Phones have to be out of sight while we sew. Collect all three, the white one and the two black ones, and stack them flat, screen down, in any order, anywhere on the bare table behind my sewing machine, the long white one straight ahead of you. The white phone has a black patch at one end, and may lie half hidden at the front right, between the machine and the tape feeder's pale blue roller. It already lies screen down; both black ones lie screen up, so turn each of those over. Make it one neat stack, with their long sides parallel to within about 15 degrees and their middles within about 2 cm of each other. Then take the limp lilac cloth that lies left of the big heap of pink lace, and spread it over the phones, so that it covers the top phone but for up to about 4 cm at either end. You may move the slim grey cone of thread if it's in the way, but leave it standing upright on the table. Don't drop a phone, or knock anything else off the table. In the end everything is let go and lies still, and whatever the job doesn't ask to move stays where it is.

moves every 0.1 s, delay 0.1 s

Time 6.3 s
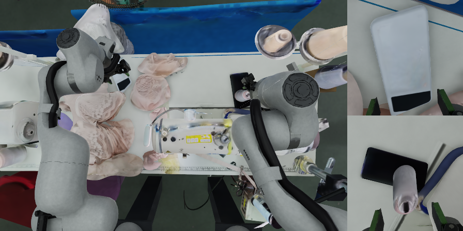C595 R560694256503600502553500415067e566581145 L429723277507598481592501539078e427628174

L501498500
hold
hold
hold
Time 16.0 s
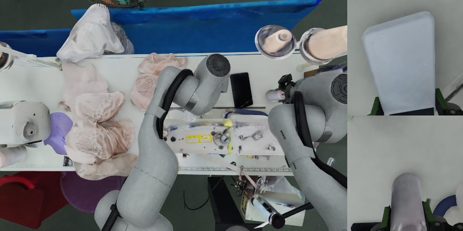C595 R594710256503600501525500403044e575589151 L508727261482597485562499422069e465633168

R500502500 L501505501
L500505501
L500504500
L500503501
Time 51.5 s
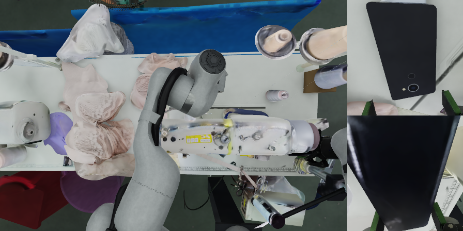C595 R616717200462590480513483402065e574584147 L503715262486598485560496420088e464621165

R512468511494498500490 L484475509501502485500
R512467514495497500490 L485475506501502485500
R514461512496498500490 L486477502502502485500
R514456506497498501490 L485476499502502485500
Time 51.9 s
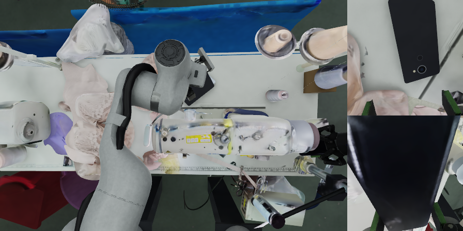C595 R621704205463588472516476404065e575585147 L496703266507599488556486419088e454607164

R510456500498499502490 L488480496502502487500
R505460496499499502490 L490484495502501489500
R503465495499499502490 L493486495502501490500
R499465494500499503490 L491485495502501490500
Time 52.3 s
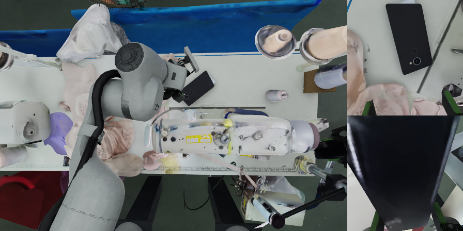C595 R625687205462587469518475405065e576583145 L491695265524597491551479417088e445597159

R494463494500499504490 L488484494502501490500
R493466493500499504490 L491486494502501490500
R487469495500499504490 L492486492502501489500
R480472496500500505490 L490485491503501489500
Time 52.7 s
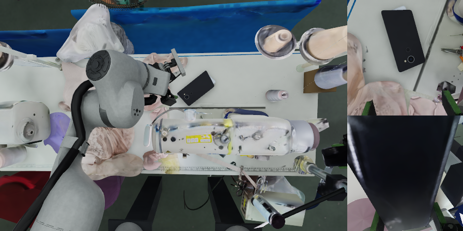C595 R623674203458585469521476405065e576579140 L487688262537592493546475415088e438590155

R480476498500500505490 L490486492503501491500
R476478499500500505490 L492488491502501491500
R473481500500500506490 L495489492502501491500
R467479501500501506490 L490489491503501490500
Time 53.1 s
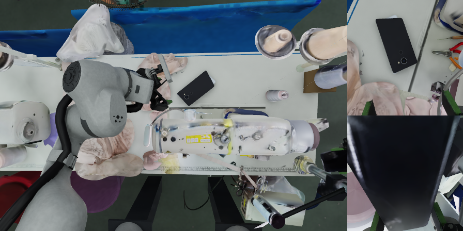C595 R615664202452582469523477405065e574576136 L484682259549587496541472413088e433584150

R479485501500501504490 L493491494502500494500
R479488500500500505490 L495492493502500494500
R472488501500500506490 L496491493503501492500
R464483502501500507490 L490488490504500490500
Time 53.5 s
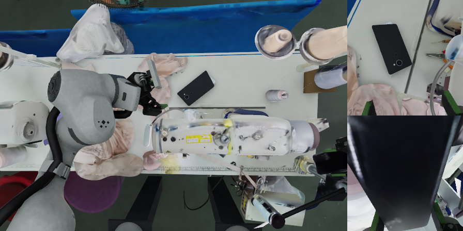C595 R605659203447579469524479405065e573574133 L481679256558582498538471412088e430581146

R477486501501501504490 L492492493502500493500
R479488500500501504490 L497493492502500494500
R473489501500500506490 L497492492503500492500
R462485503500500507490 L490489489504500490500
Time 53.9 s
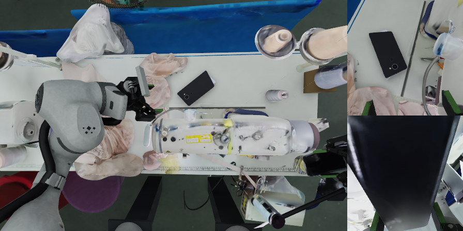C595 R594654203442575469525481405065e571572130 L478675252566575501534471411088e427578142

R477488501500500504490 L492492492502500494500
R479490500500500504490 L496493493502500494500
R472489501500500506490 L497492491503500492500
R462485503500501507490 L491490487504500490500
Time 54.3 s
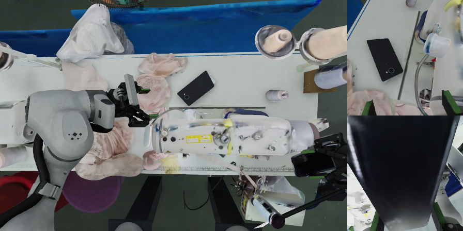C595 R583650204437571469527482405065e569570128 L476672249573568504531471409088e425575138

R476489501500501504490 L493492491503500494500
R479490500500500505490 L497493493503500494500
R472490501500500506490 L498493491504500492500
R462487503500500507490 L491492486504500490500
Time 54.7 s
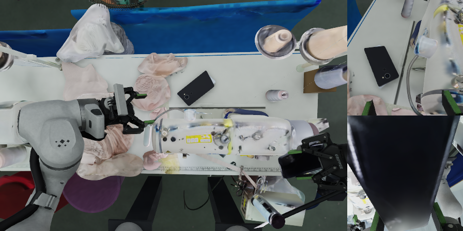C595 R572646205432566469528484405065e568569125 L474669244579560507528473408088e424573134

R476490501500501504490 L493493491503500494500
R479491501500501505490 L497493492503500494500
R473490501500500506490 L498493491504499492500
R461487502500500507490 L493493486504499490500
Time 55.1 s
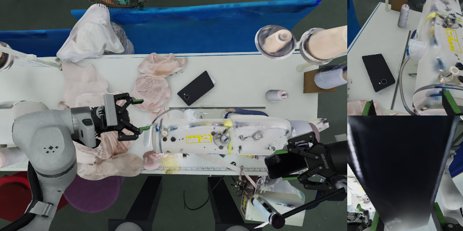C595 R561642205427561469529486405065e566568123 L471667240585552509525475407088e423571131

R475491502500500504490 L494494491503500494500
R479491501500501505490 L497493493503500494500
R474490501500501506490 L497492491504499492500
R462487502500500507490 L493492485505499490500
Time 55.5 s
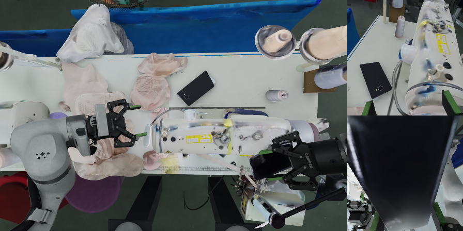C595 R550639206423556469530488405065e565567121 L470665235590542512523477406088e422570128

R475491501500500504490 L494494491504499494500
R478491501500500505490 L497494493503499494500
R474490502500501506490 L498493491504499493500
R462487502500500507490 L494493485505499491500
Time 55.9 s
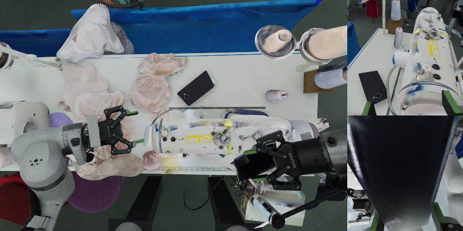C595 R539636207420550468531489405065e564566120 L468663230593533515522479405088e421569126

R476491501500500504490 L494494491504499494500
R479491501500501505490 L497493492504499494500
R474490501500501506490 L498493491504499493500
R462488501500500507490 L495492485505498491500
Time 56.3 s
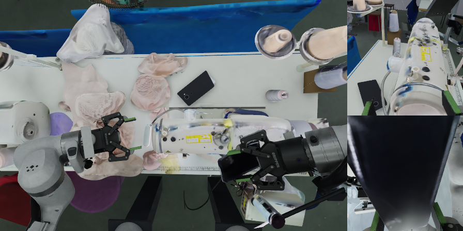C595 R528632207416545468531491405065e562566119 L467661225596523517521483404088e421568124

R475492501500500504490 L495494492504499494500
R479491501499501505490 L497493492504499494500
R474489501499501506490 L498492491504499493500
R462487500500500507490 L495492486505498490500
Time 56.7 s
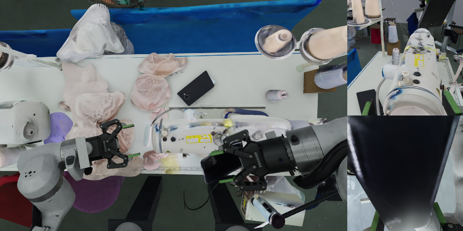C595 R516629207413539468532493405065e561565118 L466659220597513519521486403088e420568123

R475492501500500504490 L496495492504498494500
R479492501500501505490 L498494493504499494500
R474490501500501507490 L499492491505499493500
R462489500500500507490 L497491486505498491500
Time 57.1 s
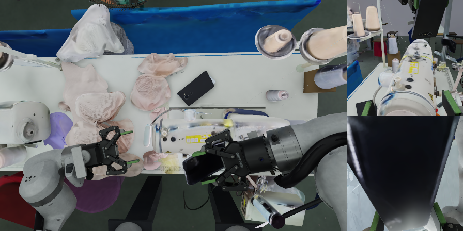C595 R505626208411533468532495405065e559565118 L465656216598502521521490403088e419568122

R475493500500500504490 L496495493503498494500
R479491501499501505490 L499493494504498494500
R474490500499501506490 L501490493505498493500
R462491499499500507490 L501490487505498491500
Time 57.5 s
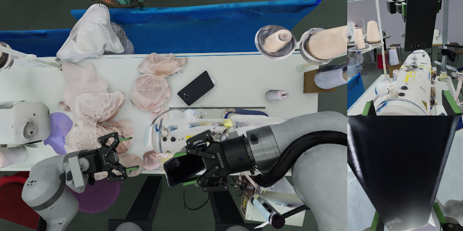C595 R493624208409526468532496405065e557565118 L465654211597492523522493403088e418568122

R475494500500500504490 L499494493503498495500
R480495501500501505490 L503491496504498495500
R479495500500501505490 L507488497505498494500
R471497498500500505490 L509488495504499494500
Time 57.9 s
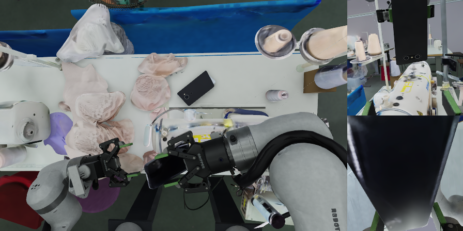C595 R482622207407520468532498405065e555565118 L466651207596482524524497403088e417568121

R476498499500500504490 L506491497503499496500
R490496501500501503490 L502493500502499497500
R493498500500501503490 L504495502
R490499499 L505495503
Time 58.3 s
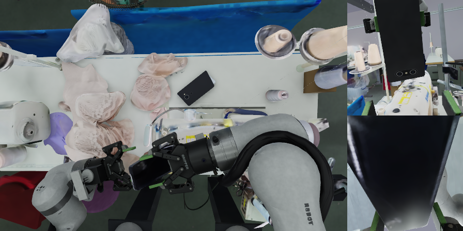C595 R474622207407517468532499405065e554566119 L469648205594477524524499403088e418567121

R488501498 L506493504501499499500
R491500500500500502490 L504495504
R494499500 L504496503
R494499500500500503490 L504496504501499499500
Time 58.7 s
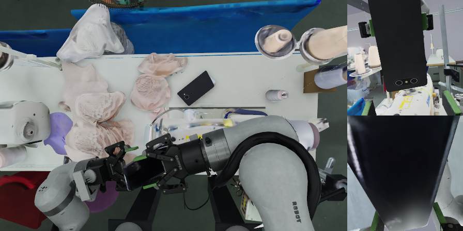C595 R471623206406515468532499405065e553566119 L471647206594476524525499403088e419567121

R492499499 L504495504
R492499499 L503496503
R496498500 L501497502
R499497501 L499498502
